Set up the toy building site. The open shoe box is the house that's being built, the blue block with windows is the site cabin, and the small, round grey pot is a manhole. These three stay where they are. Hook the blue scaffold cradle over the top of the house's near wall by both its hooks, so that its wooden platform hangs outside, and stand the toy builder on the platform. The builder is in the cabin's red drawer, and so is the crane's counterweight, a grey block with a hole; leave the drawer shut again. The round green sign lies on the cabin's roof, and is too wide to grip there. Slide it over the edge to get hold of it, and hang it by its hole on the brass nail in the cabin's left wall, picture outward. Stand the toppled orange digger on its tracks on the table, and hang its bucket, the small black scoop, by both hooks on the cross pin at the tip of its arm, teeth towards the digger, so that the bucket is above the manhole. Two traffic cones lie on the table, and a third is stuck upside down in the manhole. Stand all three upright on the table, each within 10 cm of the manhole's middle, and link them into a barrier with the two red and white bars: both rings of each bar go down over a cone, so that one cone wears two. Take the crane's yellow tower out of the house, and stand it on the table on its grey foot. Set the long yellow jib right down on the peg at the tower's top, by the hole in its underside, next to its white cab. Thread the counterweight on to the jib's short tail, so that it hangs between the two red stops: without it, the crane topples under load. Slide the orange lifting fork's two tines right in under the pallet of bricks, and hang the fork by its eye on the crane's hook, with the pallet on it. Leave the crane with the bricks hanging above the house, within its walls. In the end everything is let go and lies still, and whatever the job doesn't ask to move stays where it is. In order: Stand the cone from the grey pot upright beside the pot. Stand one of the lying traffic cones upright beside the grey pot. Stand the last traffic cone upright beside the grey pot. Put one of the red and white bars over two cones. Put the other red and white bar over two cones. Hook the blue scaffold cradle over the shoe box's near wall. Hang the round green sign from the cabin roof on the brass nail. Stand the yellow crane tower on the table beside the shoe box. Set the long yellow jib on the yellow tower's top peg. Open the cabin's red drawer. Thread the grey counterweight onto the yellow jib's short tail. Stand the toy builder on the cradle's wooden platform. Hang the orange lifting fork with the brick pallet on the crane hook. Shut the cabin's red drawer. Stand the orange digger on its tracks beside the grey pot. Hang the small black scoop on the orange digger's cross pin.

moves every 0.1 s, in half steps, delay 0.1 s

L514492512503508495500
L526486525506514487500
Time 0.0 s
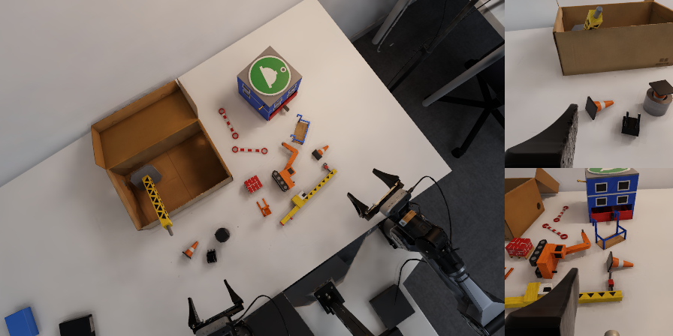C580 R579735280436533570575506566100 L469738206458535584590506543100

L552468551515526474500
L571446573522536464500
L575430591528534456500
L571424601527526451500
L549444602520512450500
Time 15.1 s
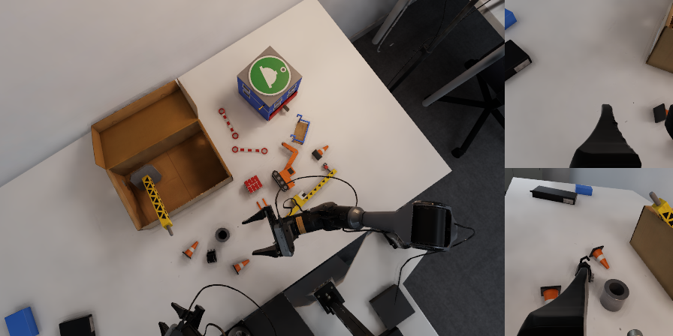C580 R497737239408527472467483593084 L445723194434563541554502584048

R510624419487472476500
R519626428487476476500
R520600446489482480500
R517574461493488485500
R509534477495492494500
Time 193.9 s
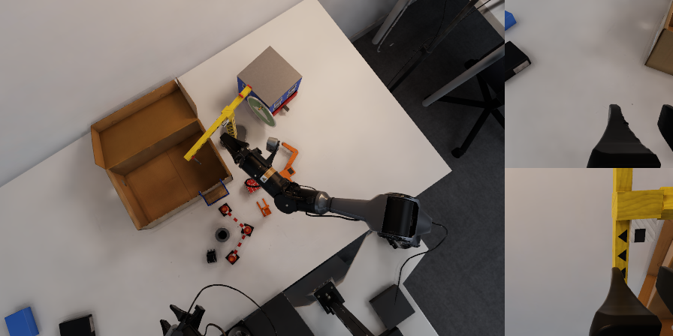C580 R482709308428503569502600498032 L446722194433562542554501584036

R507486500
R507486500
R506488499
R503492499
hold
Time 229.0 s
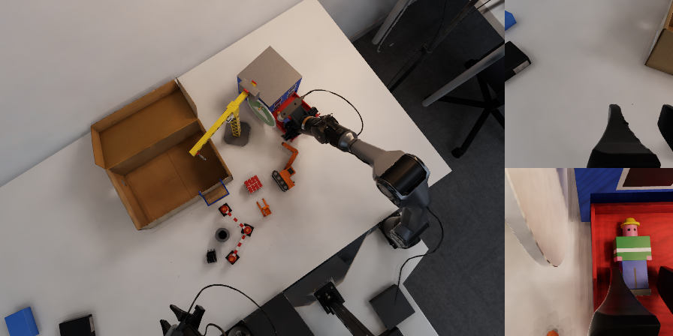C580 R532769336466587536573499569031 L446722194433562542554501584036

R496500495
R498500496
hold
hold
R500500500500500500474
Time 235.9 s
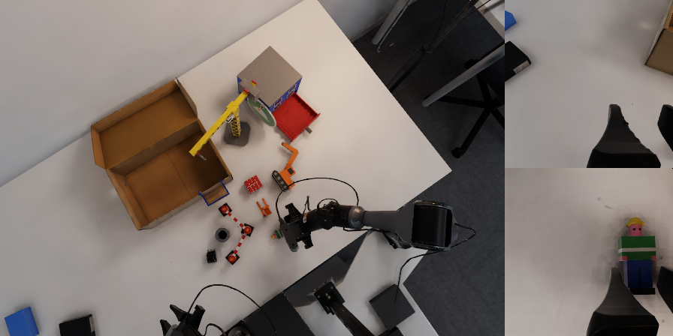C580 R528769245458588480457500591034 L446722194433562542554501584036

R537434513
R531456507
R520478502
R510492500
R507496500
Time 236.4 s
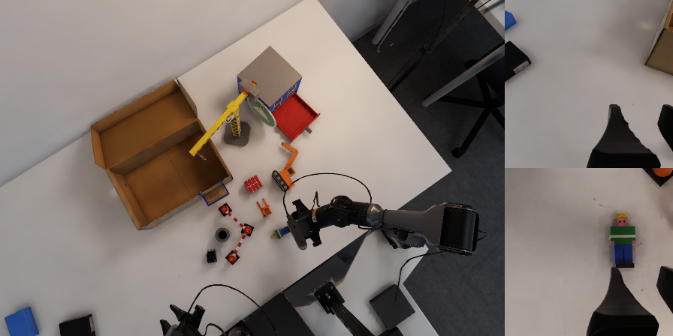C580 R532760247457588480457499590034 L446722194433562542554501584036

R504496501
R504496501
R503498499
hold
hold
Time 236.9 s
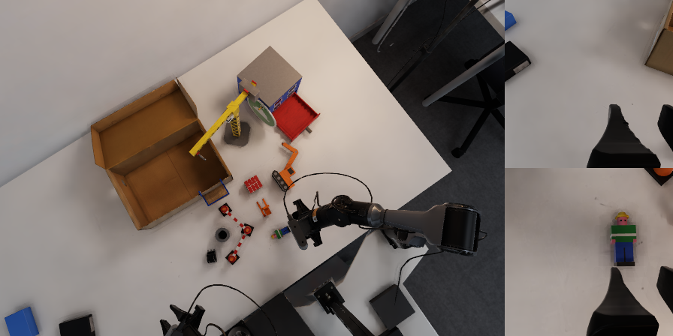C580 R533760247458588480457500590034 L446722194433562542554501584036

hold
R505490521502510501500 L506504516507500490507
R510480538501520503500 L510508531512500479507
R525460576501540506500 L524514568524498458511
R537446601503554507500 L536516596535496442508
R554438618503564509500 L554516615538492427511
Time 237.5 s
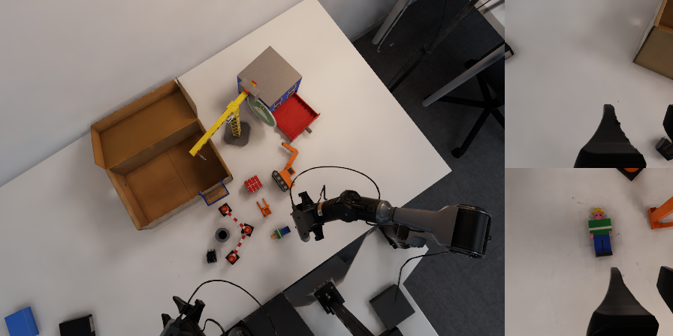C580 R535755256453587487471498596034 L448724200442567547553488584047

R565436620505568511500 L564514622536488420508
R580438616506570512500 L580514623529486416511
R589438610508574513500 L591516621523484414508
R602440602508576513500 L604522613512482416511
R610442594508578513500 L612528605504480417508
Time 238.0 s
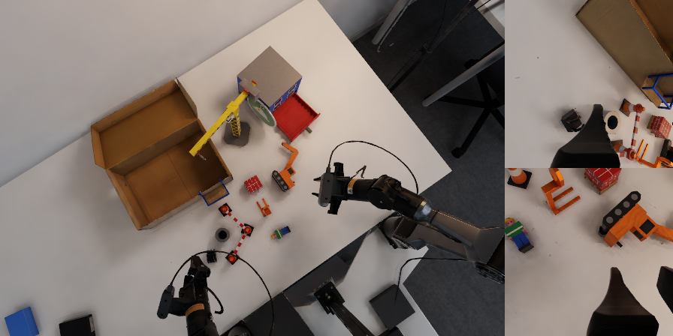C580 R550741280446583517521493598034 L462728225478578559528447580064

R621444582511580515500 L621536589493478422510
R628446572513580516500 L626544578485478424507
R635448557515582517500 L632552560476476430509
R638450547517584517500 L633560546470476435506
R639454531519584518500 L634570525461476444508
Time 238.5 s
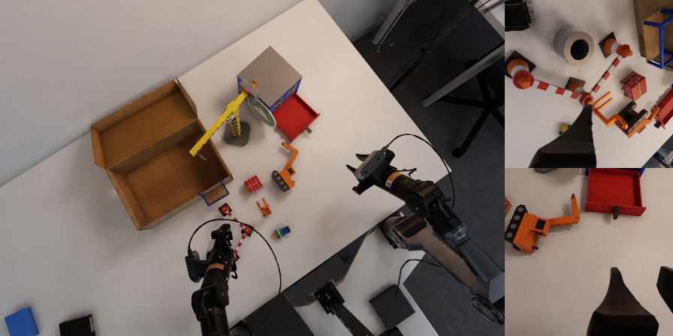C580 R575729295458574553572491569034 L486737242513585551488451586078

R640456519519584518500 L632578509455474449506
R612466510517566514500 L624582489450474456507
R584472502515550510500 L618586474449474462500
R545486502508526506500 L593570472456480472500
R520494502505512503500 L570554473465484481500
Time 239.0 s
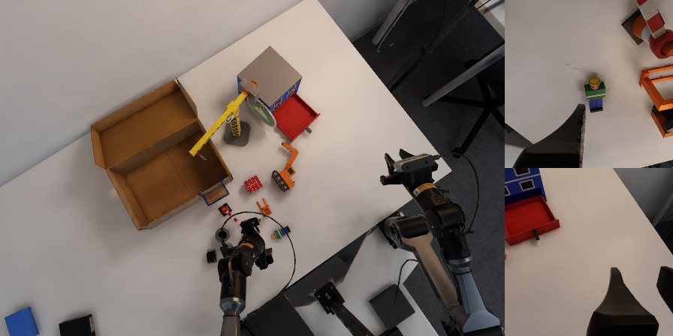C580 R599721298484562577597494525034 L511754242533591526462487592088

R505498503 L539530483480490491500
L520512489489494495500
R496498502 L509504494495498497500
R496496502 L508502496
R496496502 L508502496
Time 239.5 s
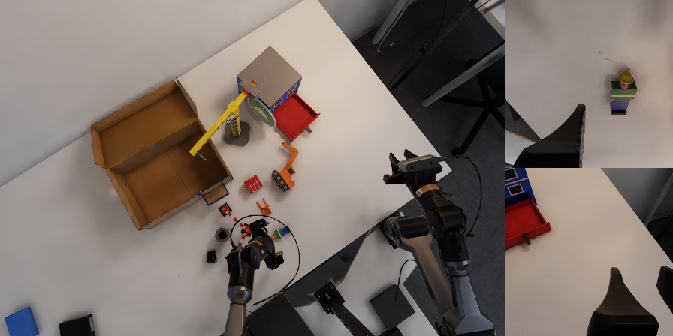C580 R601721298487561578598494521034 L517759239537591518457499590088

R498496503 L505502496
R498496503 L505502496
R499496502 L504500498
hold
hold
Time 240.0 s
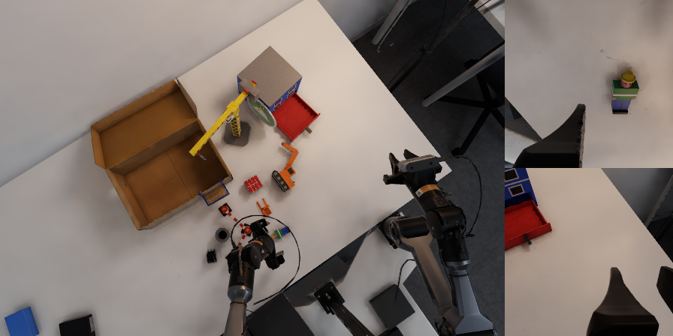C580 R601721298487561578598494521034 L518759239537591518457500590088

hold
L503506502500500500479
L505514503500500500479
L507522507500500500466
L510528510502500501476
L512534511502500501483
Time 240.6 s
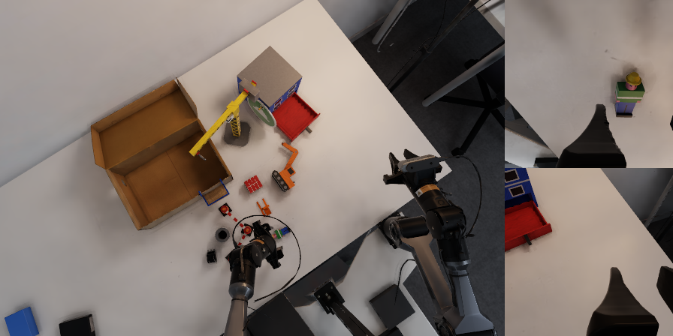C580 R601720299486561578597494521034 L519761239538591516456502590052

L512538511503500502494
L513542509
L514546507
L511538505
L506528502
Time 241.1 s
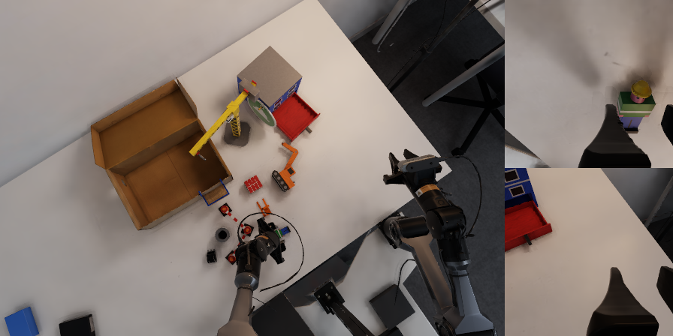C580 R601720299486561578597494521034 L522769242538591517456501590042

L501516498
L498510496
L498506496
L496506495
L496506495500500500493
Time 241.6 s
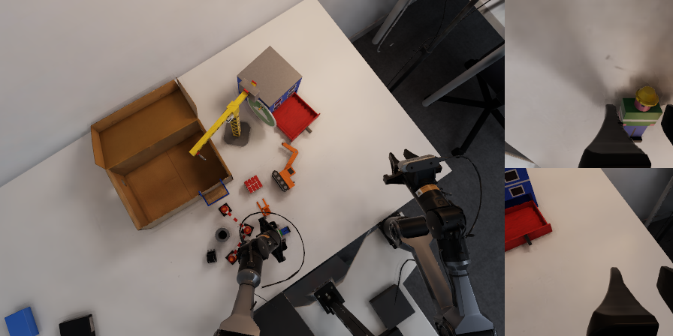C580 R601720299486561578598494521034 L523771243538591518456500590042

L496504495500500500493
L497504498
L496502499
hold
hold
L498502499499500502465
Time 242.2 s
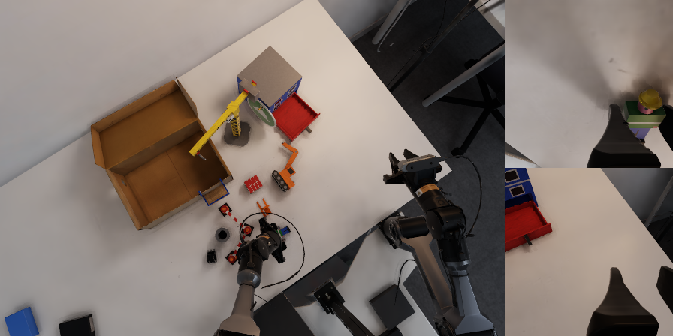C580 R601720299486561578598494521034 L523771242538591518457500590036

L498500499499500502465
L498500499500500500473
L498500499500500500474
L499502497499502502474
L500486500502502501490
L498472503504502501490
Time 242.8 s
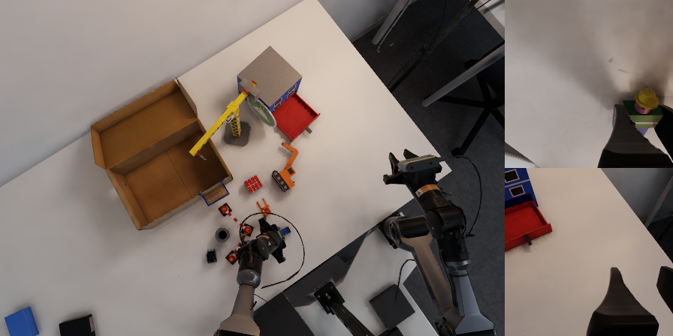C580 R601720299486561578598494521034 L523771242538591518456500590028

L487434518524504504490
L480398532541508504490
L472378544560514512490
L465378547571520520490
L459394549575524532490
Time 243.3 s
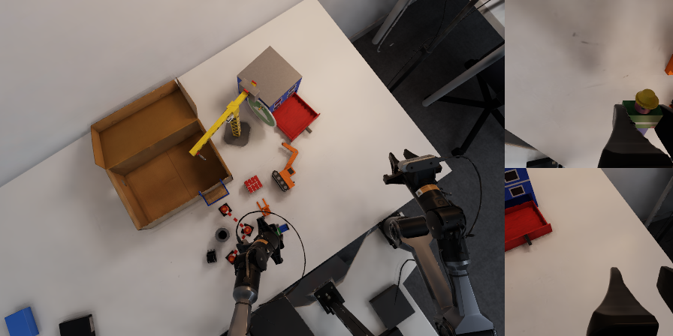C580 R601720299486561578598494521034 L520757246535587535462479590028

L455406547576528541490
L452422545571528552490
L450432543567530558490
L449442542559526565490
L449448538555528572490
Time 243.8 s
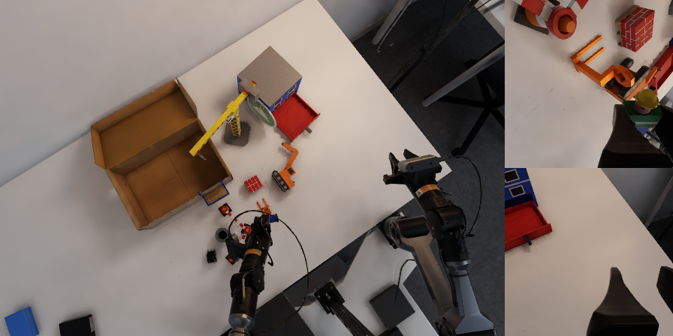C580 R601720299486561578598494521034 L510744254521572567492433574028

L457456534547524566490
L466462525532514556490
L458466525528510561490
L447472524523508572490
L436476526522510584490
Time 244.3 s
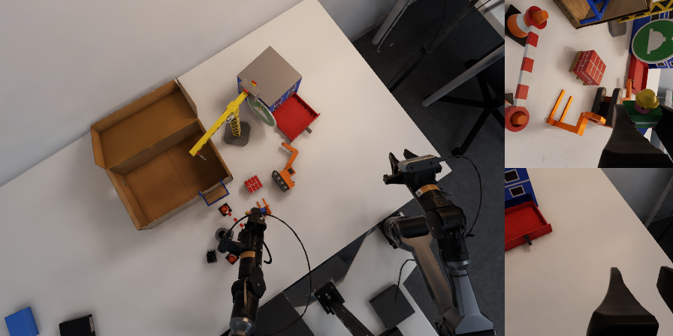C580 R601720299486561578598494521034 L501739260504558581534423554028

L435484528516508589490
L435488528511506590490
L436488526506504587490
L437490524502500582490
L440492527496498573490
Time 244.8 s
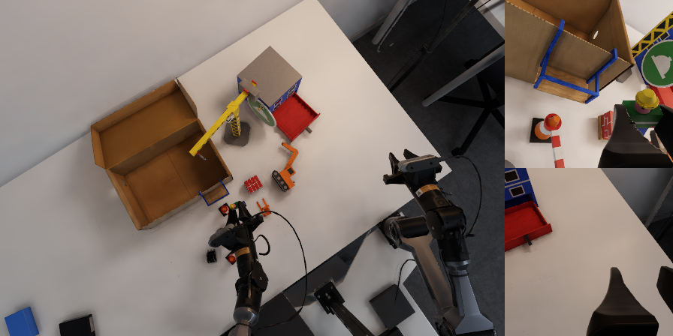C580 R601720299486561578598494521034 L487738265478547585576453545028

L441492529495494567490
L442492538495492557490
L439490543495488553490
L447490538497488539490
L456488532501488527490
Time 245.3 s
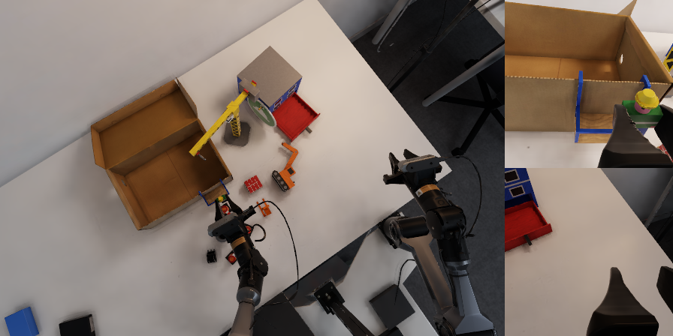C580 R601720299486561578598494521034 L476741270458540582587493548028

L472486522504492515490
L484482516505494506490
L492480512505496503490
L494480508506498502490
L494482508506498502490
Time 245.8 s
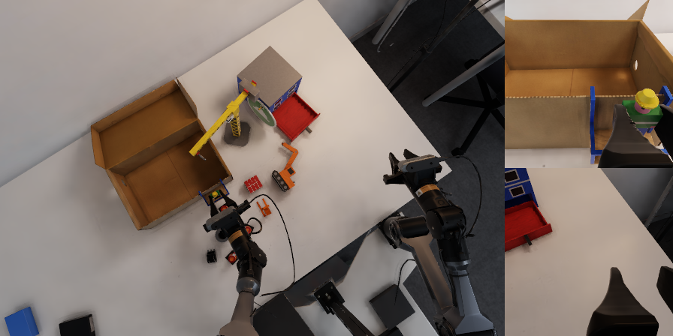C580 R601720299486561578598494521034 L472742273453537580586502550028

L494484508506498499490
L497484508
L499488504
L499494502
L500496500
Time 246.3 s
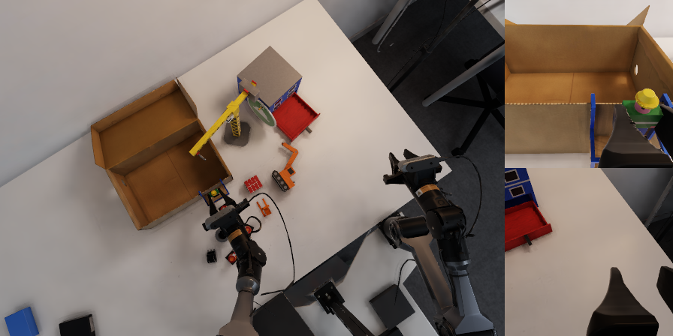C580 R601720299486561578598494521034 L472740273452536580586501551028

L500496500
L500496500
L500496500
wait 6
L500508500496498499490
L500518500492498497490
L500536500492498494490
L503554499492498494490
L503558499493500495490
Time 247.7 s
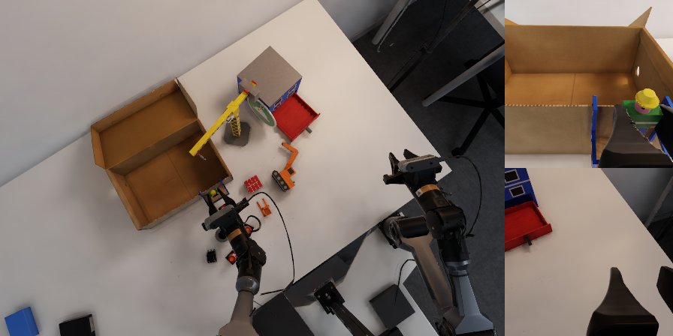C580 R601720299486561578598494521034 L471741274451536579585501552028

L504552498
L502540497
L499534494
L499526494
L500522493
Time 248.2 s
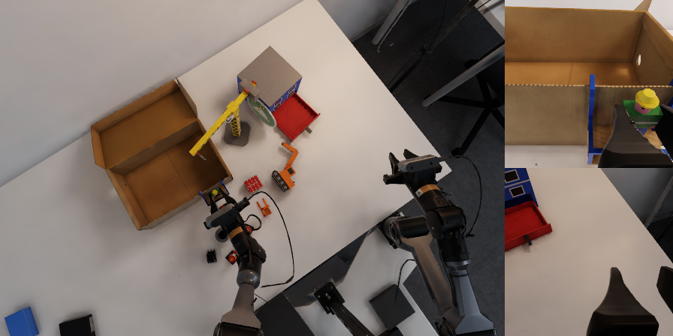C580 R601720299486561578598494521034 L472747274452538579585499552028

L500520493
L498520492
L498520492
L500516493
L501510496497500501514
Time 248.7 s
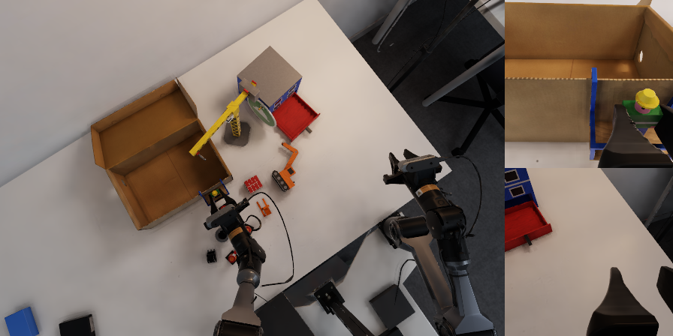C580 R601720299486561578598494521034 L472749274452539579585500552028

L501504498497500501514
L500500500500500500512
hold
hold
hold
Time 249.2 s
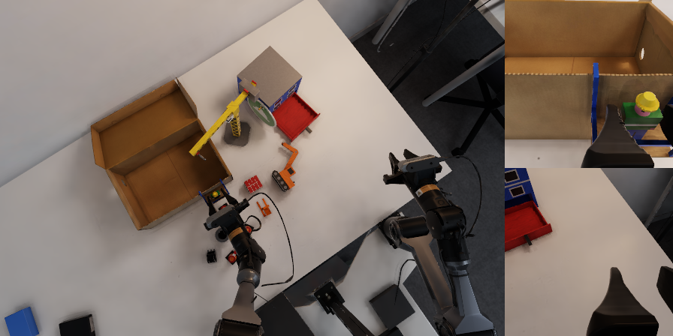C580 R601720299486561578598494521034 L472749273452539578585501552040

hold
L510494482
L518488471
L519482465
L516480477
L514480480
L512482479
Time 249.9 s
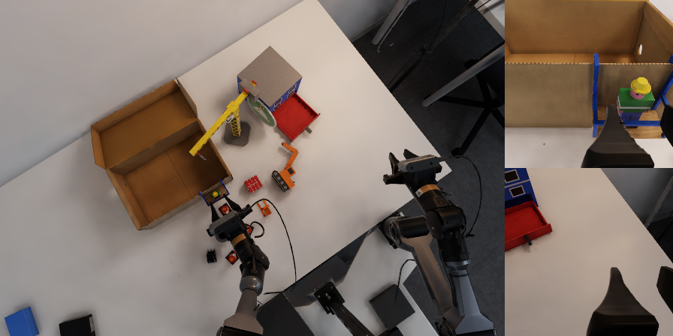C580 R601720299486561578598494521034 L474748269452539578585501552040

L512484479
L511486481
L510486482
L511486484
L511486484
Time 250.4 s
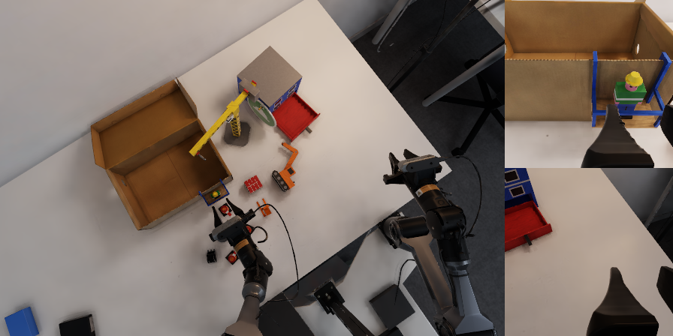C580 R601720299486561578598494521034 L476746265452539578585501552040

L507486486
L504490491
L502492494
L502492497
L501492498
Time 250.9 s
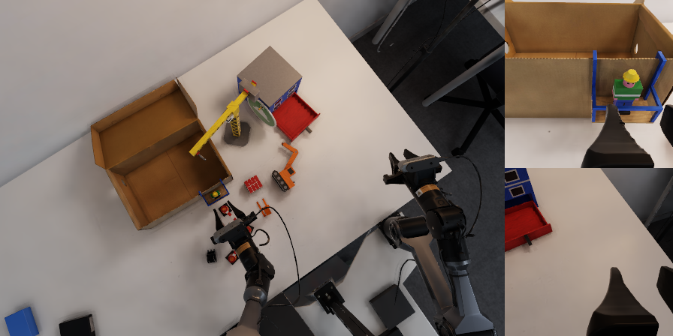C580 R601720299486561578598494521034 L477745264452539578585501552040

L501492498
L501494498
hold
hold
hold
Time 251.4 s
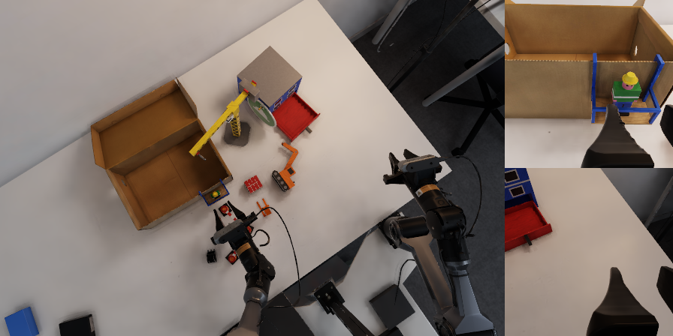C580 R601720299486561578598494521034 L477744263451539578585501552040

hold
R485494494499496504508 L486484500501500491500
R470486487500490510508 L470468498505502482500
R441490476490484518509 L441440486509506470500
R418500467479478520506 L423420471512510465500
R397524465464480514508 L418414443509508470500
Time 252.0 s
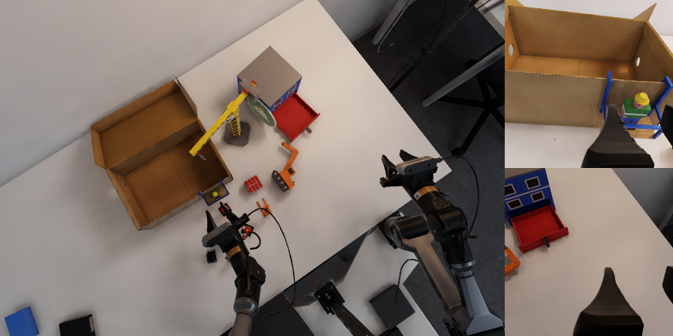C580 R593718296476560576596501529046 L470737262456540580584489552040

R392544469455486505505 L424420420502508477500
R390558470457494492506 L432442394492502487500
R386562467463494484500 L439460377485498494500
R384562456474496477506 L457480383484498499500
R427542472485500483500 L474496407482496497500
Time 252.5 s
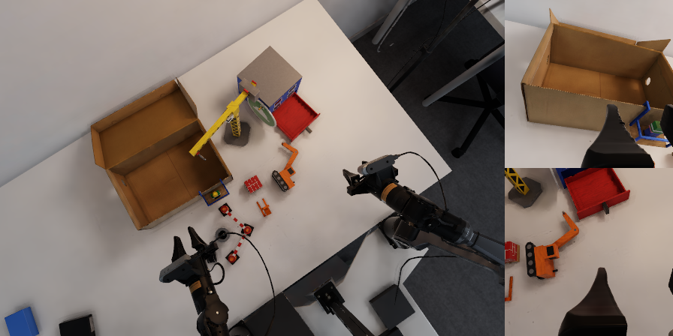C580 R569726288466578553591513540056 L453721243460543581582477553040

R470524487495504489500 L493506447484492499500
R459530482496502485500 L483508423477484501500
R426542459498498482500 L472510386472470502500
R398552439502496480500 L464514348465460505500
R396556428507496483507 L469522337462454503500
